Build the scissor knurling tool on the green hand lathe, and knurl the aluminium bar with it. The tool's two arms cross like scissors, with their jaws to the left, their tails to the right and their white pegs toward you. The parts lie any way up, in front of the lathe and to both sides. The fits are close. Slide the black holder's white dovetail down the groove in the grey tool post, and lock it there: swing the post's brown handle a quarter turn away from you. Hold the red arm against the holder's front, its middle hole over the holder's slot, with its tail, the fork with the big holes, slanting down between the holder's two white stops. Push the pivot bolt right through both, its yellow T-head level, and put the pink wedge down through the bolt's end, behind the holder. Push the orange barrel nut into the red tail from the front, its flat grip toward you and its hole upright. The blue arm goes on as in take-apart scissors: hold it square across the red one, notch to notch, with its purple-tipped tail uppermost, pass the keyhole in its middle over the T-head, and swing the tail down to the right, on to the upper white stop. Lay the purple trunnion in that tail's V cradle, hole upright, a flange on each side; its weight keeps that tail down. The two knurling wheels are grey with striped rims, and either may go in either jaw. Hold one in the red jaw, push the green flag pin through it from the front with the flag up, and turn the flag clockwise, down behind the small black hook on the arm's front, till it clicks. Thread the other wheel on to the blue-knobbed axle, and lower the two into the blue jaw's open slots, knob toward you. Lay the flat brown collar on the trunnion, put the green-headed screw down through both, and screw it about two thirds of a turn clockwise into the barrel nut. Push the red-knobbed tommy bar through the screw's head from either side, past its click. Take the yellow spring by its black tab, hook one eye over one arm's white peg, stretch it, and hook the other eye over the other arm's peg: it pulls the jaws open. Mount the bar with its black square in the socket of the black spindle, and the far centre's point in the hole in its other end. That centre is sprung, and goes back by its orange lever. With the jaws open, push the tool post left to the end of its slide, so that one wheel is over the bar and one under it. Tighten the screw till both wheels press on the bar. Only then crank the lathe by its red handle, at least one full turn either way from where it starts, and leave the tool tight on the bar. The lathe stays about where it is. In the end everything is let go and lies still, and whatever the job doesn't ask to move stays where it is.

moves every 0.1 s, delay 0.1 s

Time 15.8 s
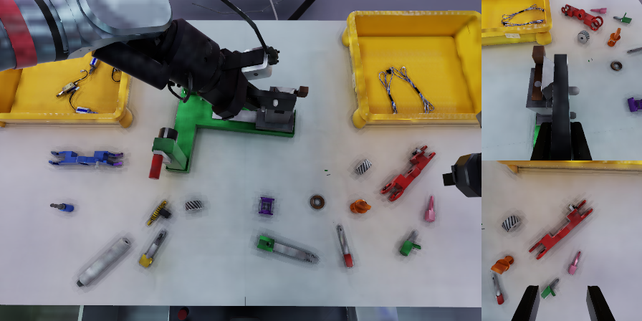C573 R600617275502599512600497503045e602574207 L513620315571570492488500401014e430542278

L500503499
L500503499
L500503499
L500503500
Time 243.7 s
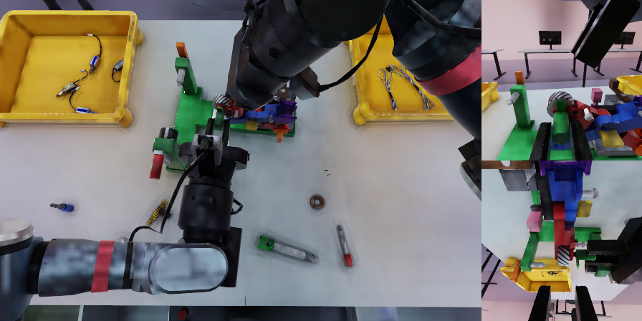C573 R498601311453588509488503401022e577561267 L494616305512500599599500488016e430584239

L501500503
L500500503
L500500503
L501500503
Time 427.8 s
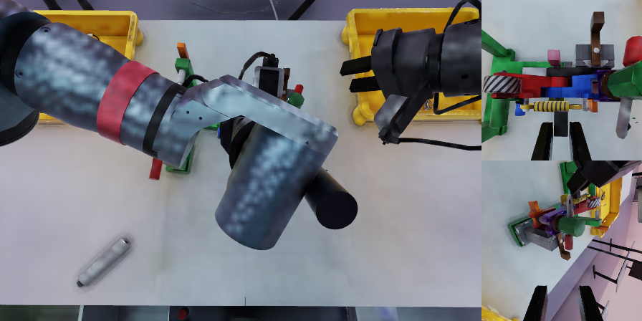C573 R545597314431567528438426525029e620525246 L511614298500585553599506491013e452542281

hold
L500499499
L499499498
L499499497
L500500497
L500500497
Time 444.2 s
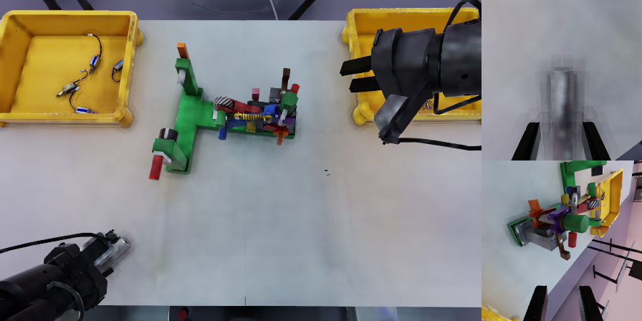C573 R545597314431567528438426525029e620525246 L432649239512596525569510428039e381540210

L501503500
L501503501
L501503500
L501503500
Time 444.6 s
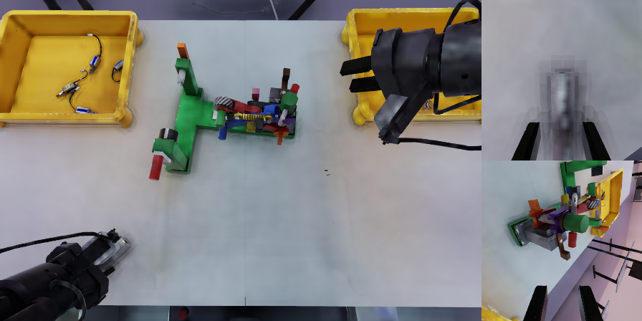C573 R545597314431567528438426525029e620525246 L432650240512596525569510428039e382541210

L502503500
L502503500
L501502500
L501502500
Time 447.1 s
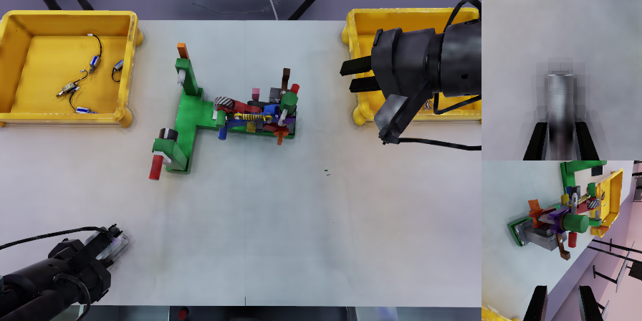C573 R545597314431567528438426525029e620525246 L431650244509596526572512432024e382543211

L502480551505492500490e501504512
L504474554505492500490e501504514
L507468555504492500490e501504516
L512463553503493498490e502504518
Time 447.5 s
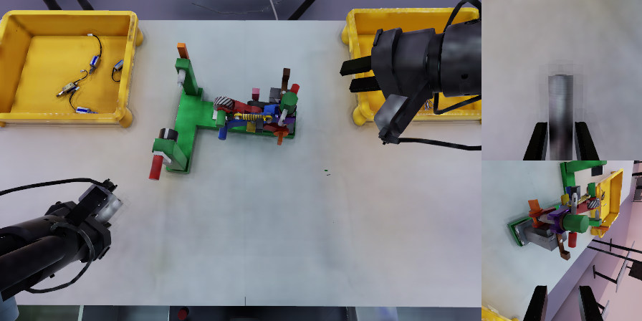C573 R545597314431567528438426525029e620525246 L431640265504595531580516442024e382544216

L515458549503495497490e502502518
L517454542502497496490e502501518
L520452535501498496490e502500517
L520452527501500496490e502500517
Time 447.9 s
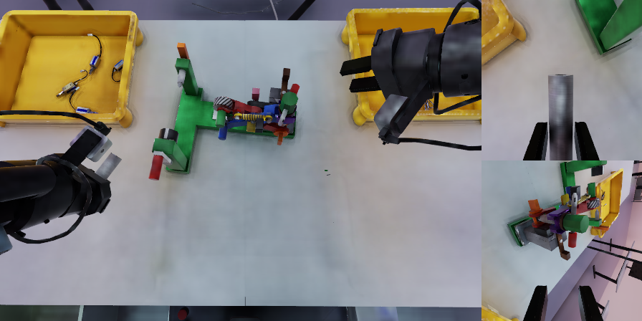C573 R545597314431567528438426525029e620525246 L436625280505595532584513447024e383544223

L521453520501503495490e502498515
L519457513500504496490e502498514
L516462509500504497490e502498513
L514469505500505498490e502499510
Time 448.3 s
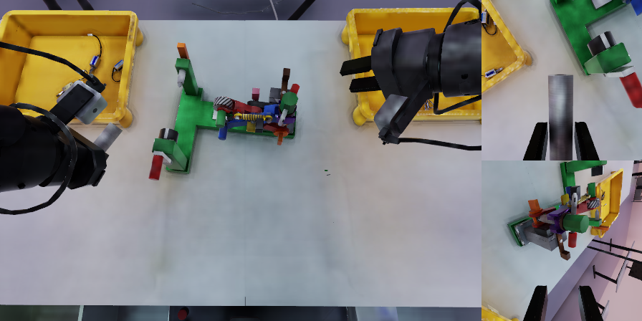C573 R545597314431567528438426525029e620525246 L443607286511595530583508444024e384543228

L510477502501504498490e501499507
L507485502501502498490e501499503
L503494501e501500502
L502498501
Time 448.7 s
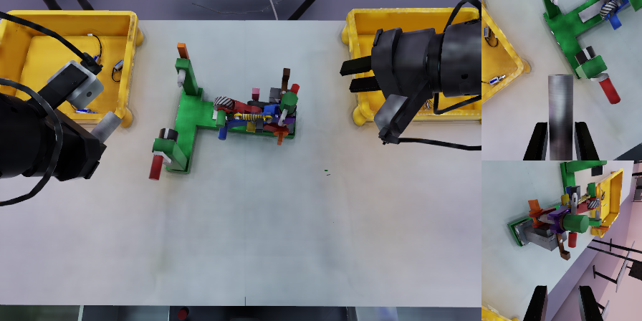C573 R545597314431567528438426525029e620525246 L446599286514594530580506441024e384543231

hold
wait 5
L500500502e501501501
L499502506498497499490e502504503
L498506512496493496490e504509505
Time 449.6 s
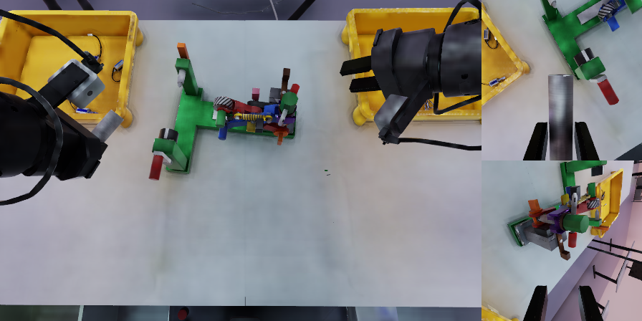C573 R545597314431567528438426525029e620525246 L447599287515594529581505441024e385544232

L497510517495491494490e506513505
L498513520493489493490e509516508
L500514522491487491490e512518511
L503516523489486489490e514520512
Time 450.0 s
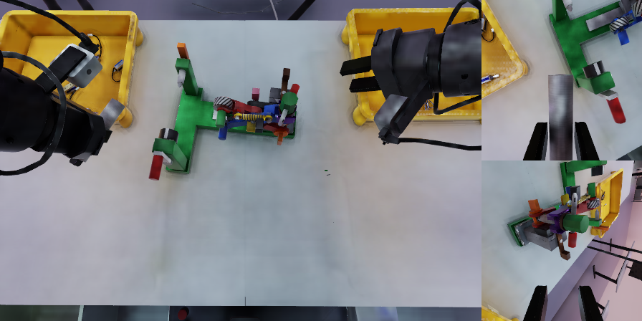C573 R545597314431567528438426525029e620525246 L446603294520595524588494453024e388549234

L507517522488486487490e516521514
L511518521487486486490e519521515
L515518519486486485490e521520517
L520517517486487485490e522519518
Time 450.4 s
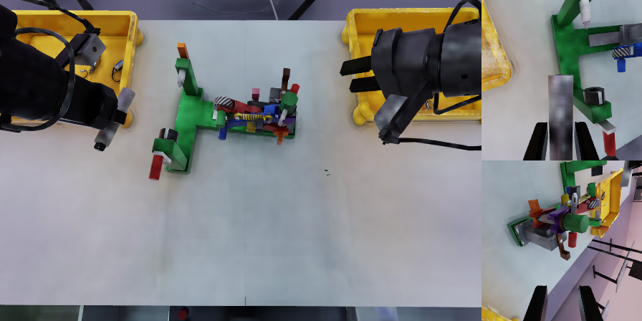C573 R545597314431567528438426525029e620525246 L450610303534593512592469475024e395557240

L523516515486489485490e524517518
L525514513486490485490e524514518
L526512510486491486490e523512517
L526510508487493487490e522510516
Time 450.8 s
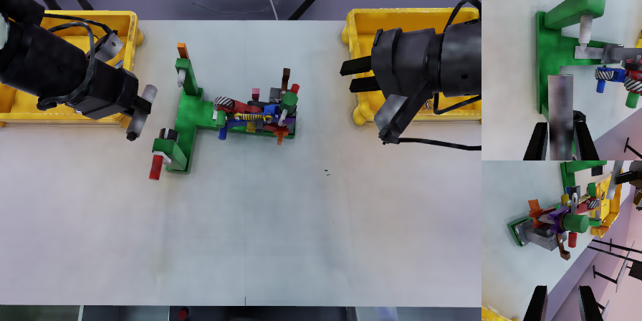C573 R545597314431567528438426525029e620525246 L461617309555583500583445500024e405564248

L524508506489495489490e520508513
L520505504491496491490e517506510
L516504502493497494490e512504507
L509503501496498496490e507502504
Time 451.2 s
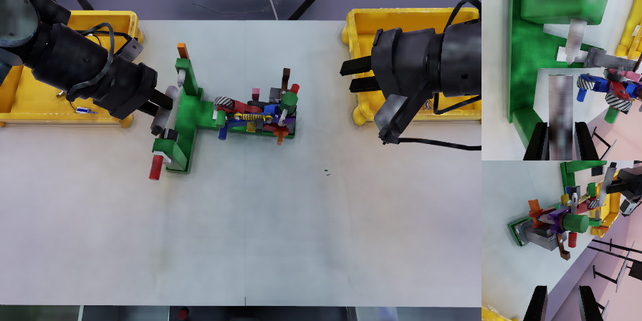C573 R545597314431567528438426525029e620525246 L469619311565576493576436512024e412567253

L503501500e502501501
hold
hold
hold
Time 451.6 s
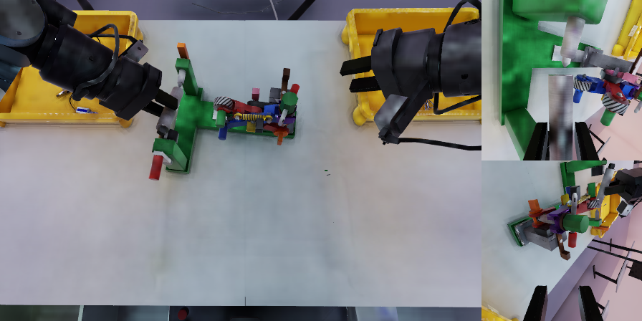C573 R545597314431567528438426525029e620525246 L470619311567574492574434514024e413567254

hold
L499501501500501504490
L499501500501503508490
L500499499502504510490
L500498499502505510490
L500499500502505510490
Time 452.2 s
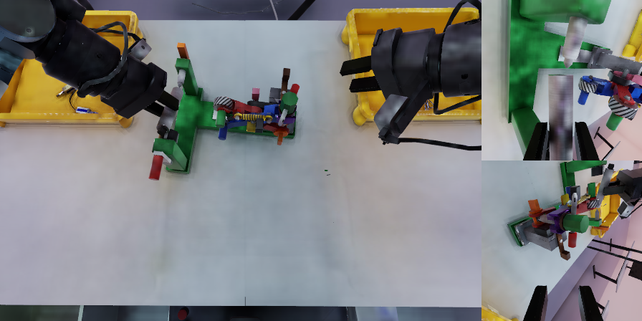C573 R545597314431567528438426525029e620525246 L470620311558581491581443511024e414566255

L500499501502504510490
L499499500502504509490
L499499500502504509490
L499499500501504510490
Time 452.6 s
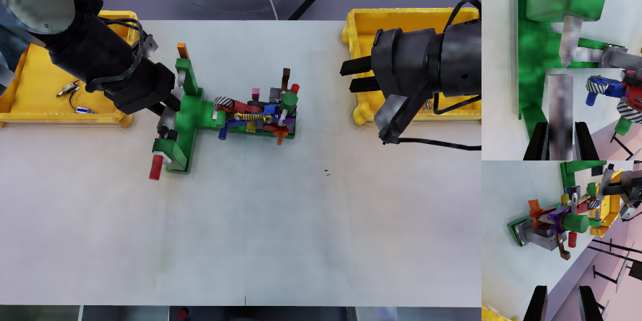C573 R545597314431567528438426525029e620525246 L470620311545589490589456505024e415564259

L500499500501505510490
L501499500502505509490
L502499499502504509490
L501499499502504510490
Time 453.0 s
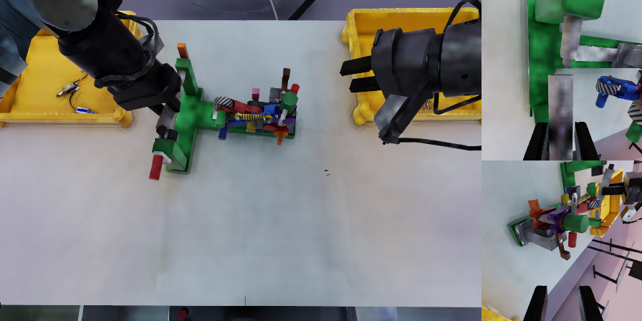C573 R545597314431567528438426525029e620525246 L469620311531595489595469499024e417561262

L501499500502504510490
L502499500501504509490e504489511
L502499500501505509490e504488512
L498499501502504510490
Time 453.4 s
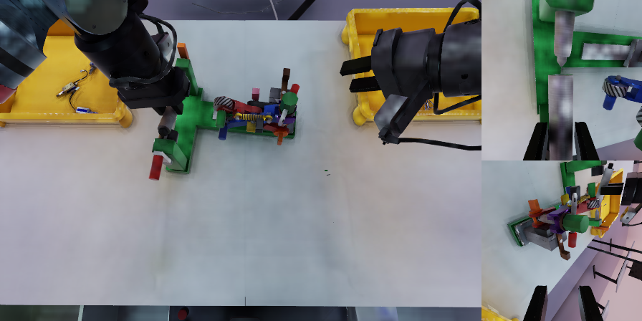C573 R545597314431567528438426525029e620525246 L470620311517598489598482493024e420559266

L498499500502503510490
L502499499501504510490
L502499499501504510490
L501500500501502506490e503491507
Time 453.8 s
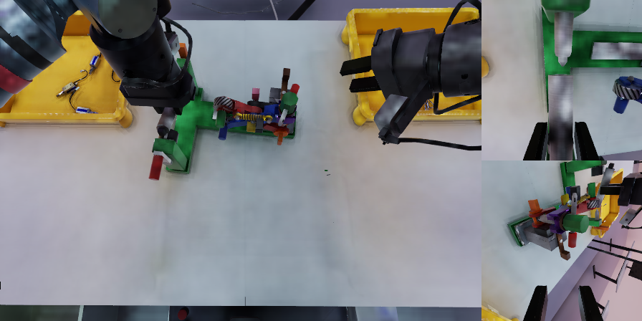C573 R545597314431567528438426525029e620525246 L470620311504599491599495489024e423557269

Le498492504
L496499502
L498499501
hold
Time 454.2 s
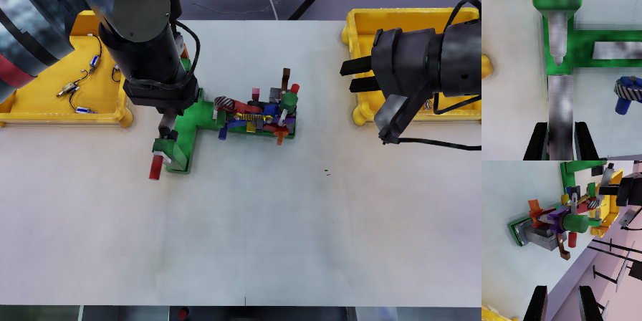C573 R545597314431567528438426525029e620525246 L470620311501600491599498488024e424555271

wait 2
L499500501
L499500502500501502490
L499500502501501503490
L502500502501502503490
L502499501500502503490e504489508
L502499502500502503490e504487509
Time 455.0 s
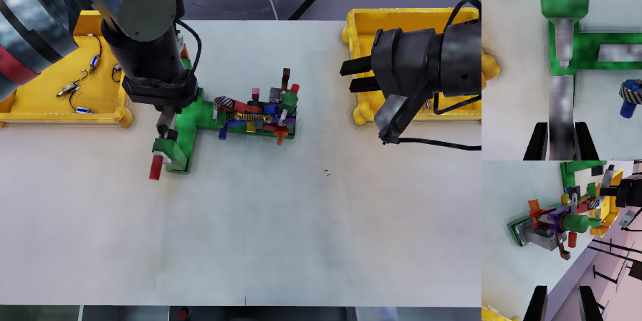C573 R545597314431567528438426525029e620525246 L470620311496600492599503486024e425553272

L499499505501501504490
L500500502
L502500501
L502500501
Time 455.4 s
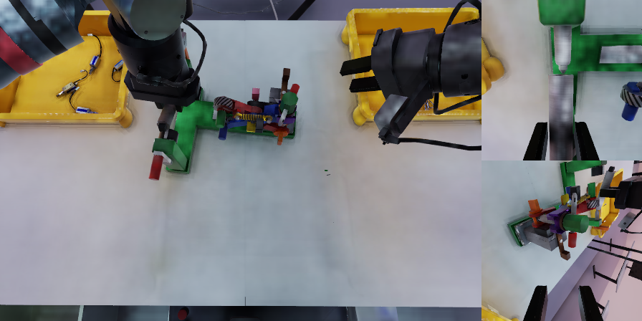C573 R545597314431567528438426525029e620525246 L469620313493599493599506486024e427550274

L502500502e500492504
L502501502e499491504
L499499504501500500490
L500500502
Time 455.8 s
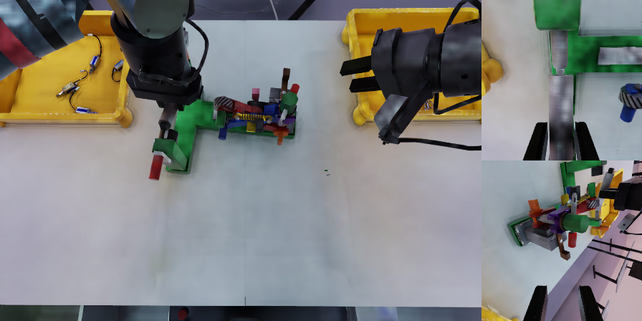C573 R545597314431567528438426525029e620525246 L470620314493599493599506485024e427548275

L500500502
L501500503
L501500503501501500490
L501501503
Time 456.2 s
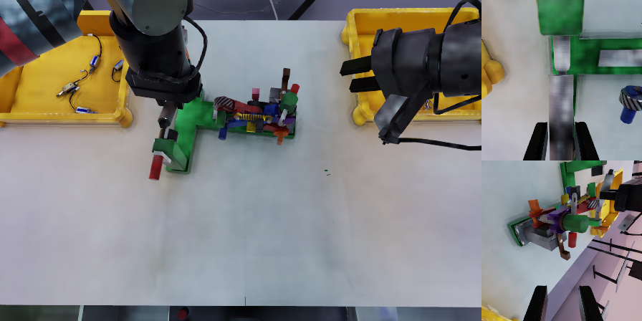C573 R545597314431567528438426525029e620525246 L470620314493600493599506485024e427548276

L501501503e500494503
L501501502e500493503
L500500503502500500490
L501501503504499499490
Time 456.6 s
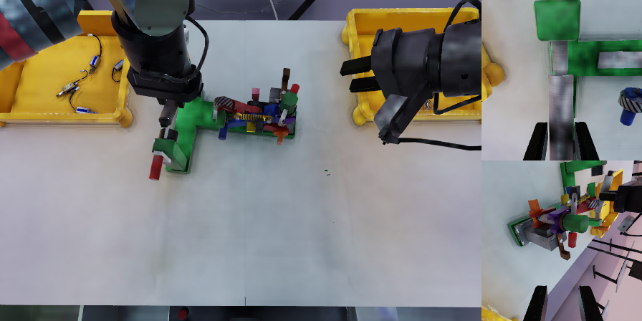C573 R545597314431567528438426525029e620525246 L470620315493600494599506484024e427546276

L500502503504500499490
L500501502504501500490
L500501502504500500490
L500501503504500499490
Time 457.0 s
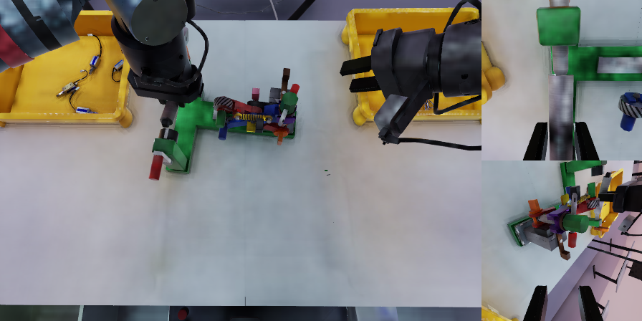C573 R545597314431567528438426525029e620525246 L470621316493600499599507485024e426546276

L500501503504501499490
L500501502
L500501502502500500490
L500501502503500500490
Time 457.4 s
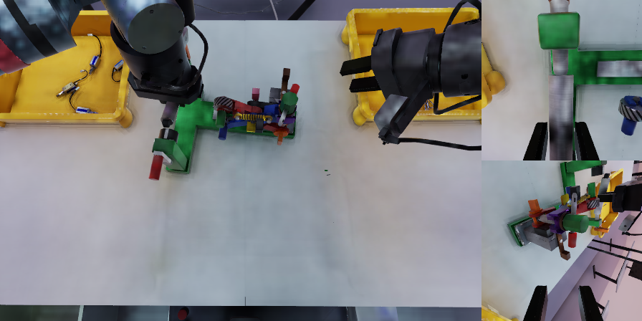C573 R545597314431567528438426525029e620525246 L470621317494600504599506486024e424547275

L500501502504500500490
L500502502504500499490
L500502503504500499490
L500502502504500500490
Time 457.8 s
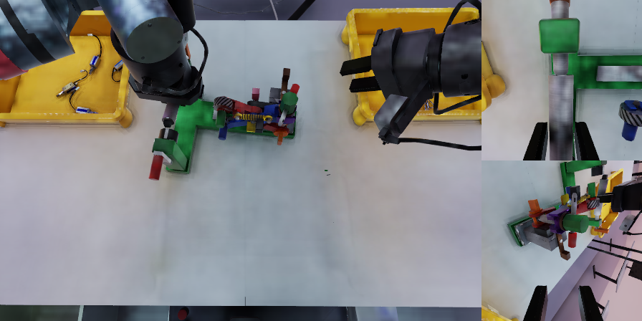C573 R545597314431567528438426525029e620525246 L470622317495600508599506486024e423547274

L500501501503501500490
L500501501504501499490
L500502501505500499490
L500502500505500500490
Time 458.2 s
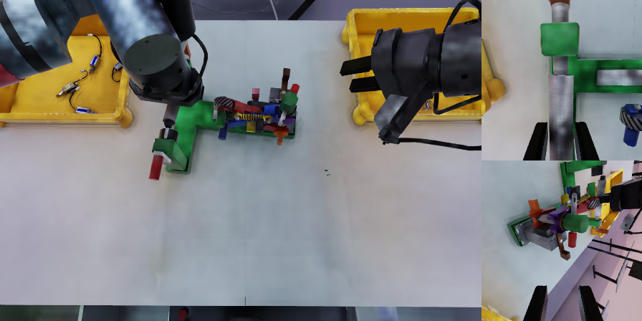C573 R545597314431567528438426525029e620525246 L470623318495599514599507487024e421548273

L500502500505501500490
L500502500504501499490
L500502500504500499490
L500502500504500499490
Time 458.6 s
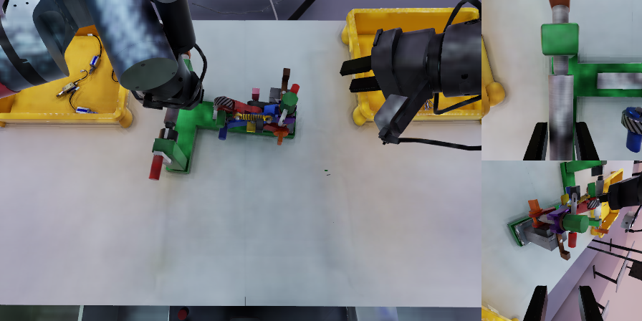C573 R545597314431567528438426525029e620525246 L470623318496598520599507487024e419549272

L500502500505501499490
L500502500505500500490
L500502499503500500490
hold
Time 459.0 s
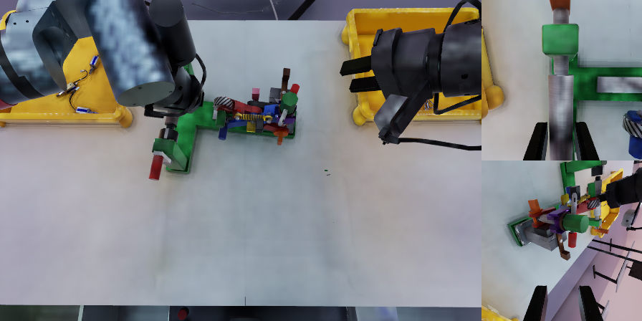C573 R545597314431567528438426525029e620525246 L470624318496596526599507487024e418549270

hold
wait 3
L500500499
L500500498
L500500498
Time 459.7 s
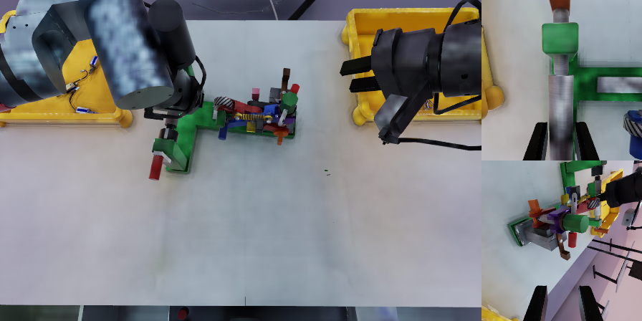C573 R545597314431567528438426525029e620525246 L470624318497596527599507487024e417550270

L500500497
L500500497
L500500497
L500500497
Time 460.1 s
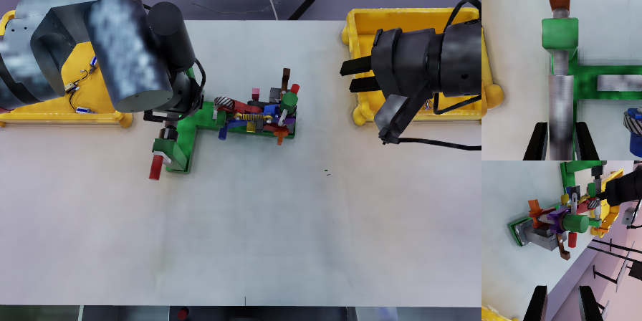C573 R545597314431567528438426525029e620525246 L470624317497596527599507487024e417550270

L500500497
L500500497
L500500497
L500500497
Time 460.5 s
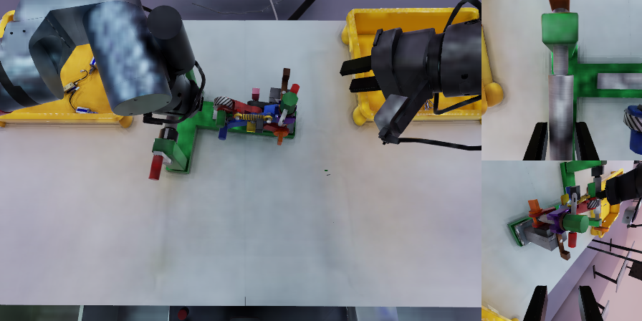C573 R545597314431567528438426525029e620525246 L470624316497596527599507487024e416550270

hold
hold
L500500499
L500500498
hold
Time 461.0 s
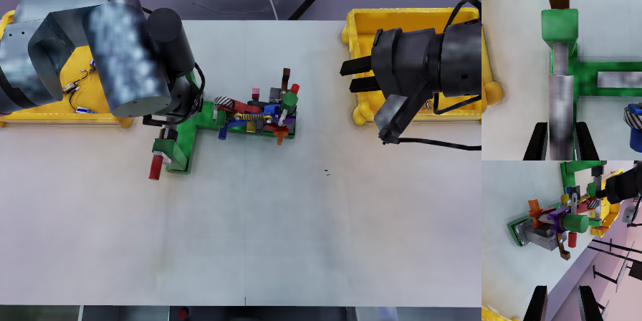C573 R545597314431567528438426525029e620525246 L470624315497596527599507487024e416550269

hold
L500500498
hold
hold
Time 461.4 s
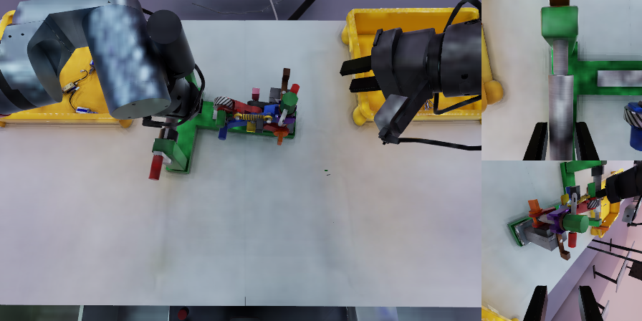C573 R545597314431567528438426525029e620525246 L470624315497596527599507487024e416550269

L500500498
hold
hold
L500500500
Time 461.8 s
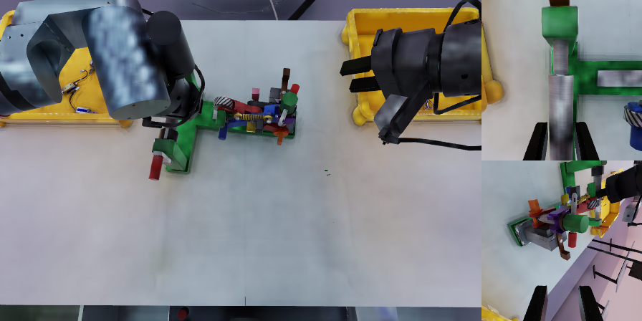C573 R545597314431567528438426525029e620525246 L470624315497596527599507487024e416550269

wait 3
L500500500500500500516
L500500500500500500516
L500500500500500500513
hold
hold
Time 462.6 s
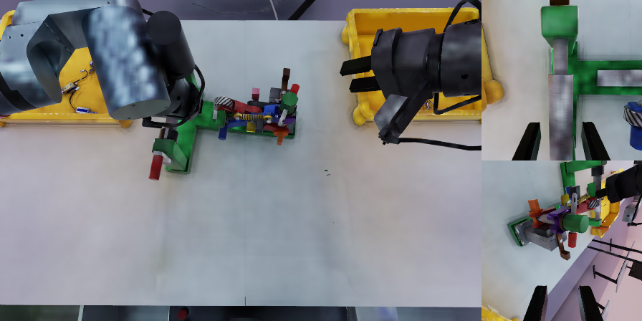C573 R545597314431567528438426525029e620525246 L470624315497596527599507487038e415549269

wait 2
L500477498
L500453496
L502464501
L501489502
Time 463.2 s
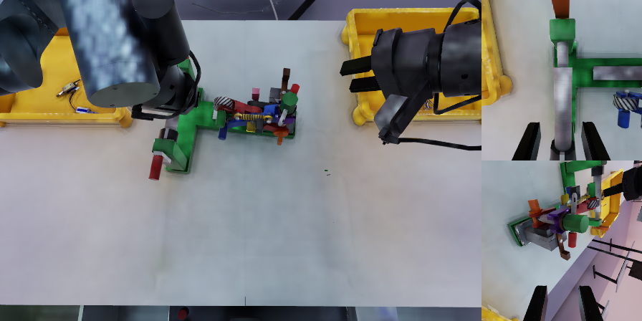C573 R545597314431567528438426525029e620525246 L470614313496596526599507487039e414546270

hold
hold
L498502497499497499500e498501498
L491505490495489495500e491503493
L483508482490479491500e482504486
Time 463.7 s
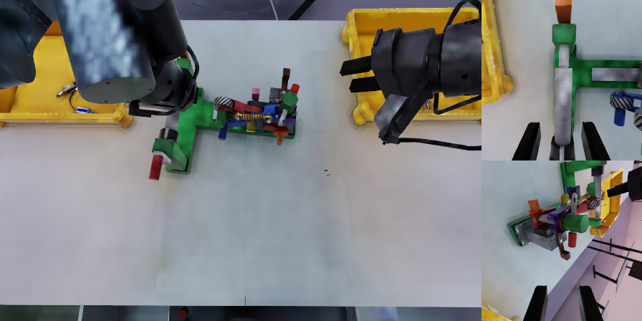C573 R545597314431567528438426525029e620525246 L469613312498597523600504494039e411545268

L475509476487470489500e476505479
L470508471485464488500e471504473
L467506468483459488500e468501469
L466501468483457489500e468497466
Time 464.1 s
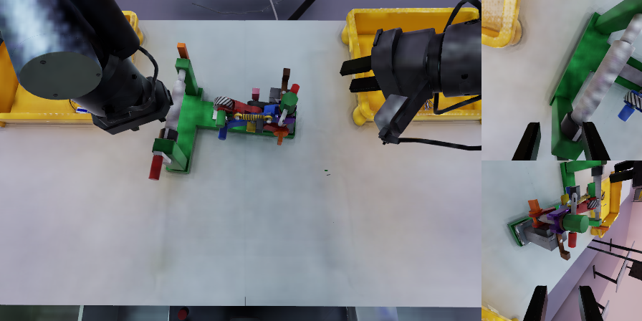C573 R545597314431567528438426525029e620525246 L457617300509600502588491547039e401546259

L467496470483458490500e470493466
L470492472484460492500e474489468
L474490477486464495500e478487472
L479489482488470497500e484488477
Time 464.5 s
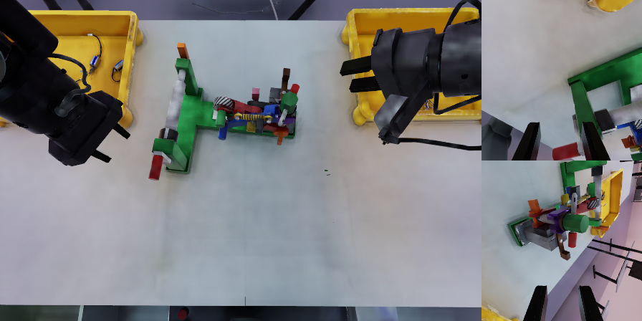C573 R545597314431567528438426525029e620525246 L447614289523597489550498586039e391543248

L485491487491478498500e488490483
L492494493495488499500e493493490
L497498498498495499500e497497496
hold
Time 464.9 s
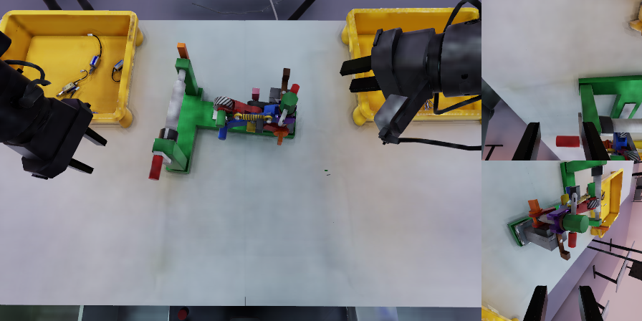C573 R545597314431567528438426525029e620525246 L442611284529595485525508596039e387540241

hold
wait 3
L502501498499498499500e499500498
L510503492495491495500e499503495
L521505485489481489500e498507489
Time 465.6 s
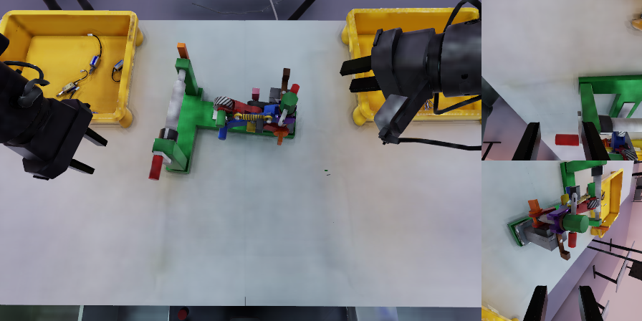C573 R545597314431567528438426525029e620525246 L444611283533593484519510598039e386540240

L529506481484472485500e498511484
L532505480479465483500e497514480
L531502483474460481500e498514476
L526500489471457481500e498513474
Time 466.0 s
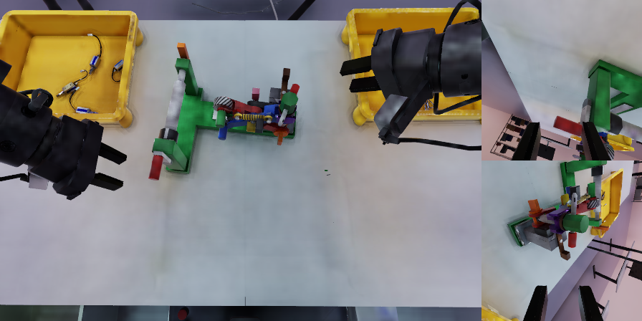C573 R545597314431567528438426525029e620525246 L455612276560578483481534592039e385544234

L519500496469456483500e498511473
L511500502469457485500e499509473
L502502506471461486500e499507474
L496504506475467488500e500505477
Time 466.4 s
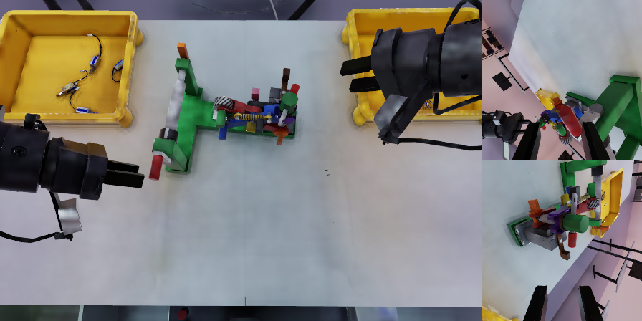C573 R545597314431567528438426525029e620525246 L462611277584553504449579534039e384548222

L494505505481474492500e500503482
L496503503489485495500e500502489
L499501500496495497500e501502496
hold
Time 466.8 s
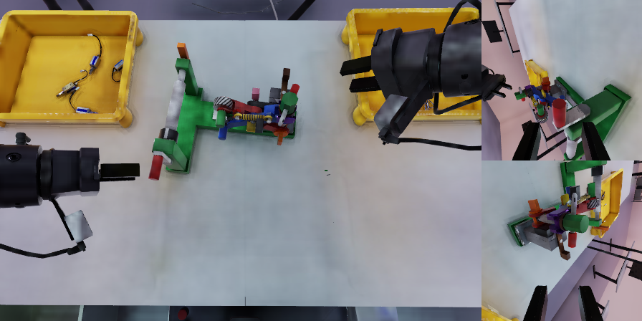C573 R545597314431567528438426525029e619525247 L460613278586548515450586507039e384549217

hold
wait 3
R499508503500501500500e498505503
R497529509499504499500e492518510
R493552513498505498500e485532517
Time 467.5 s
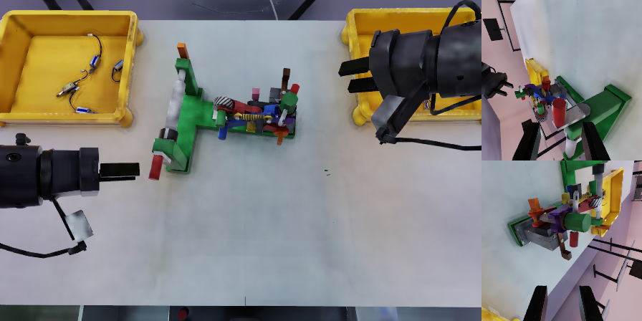C573 R545602316433567530438426527029e617529249 L460613278586548516451587506039e384549217

R488564510498505498500e479539519
R487560505498504497500e478535517
R490541500498502497500e484523510
R495516500e493509504
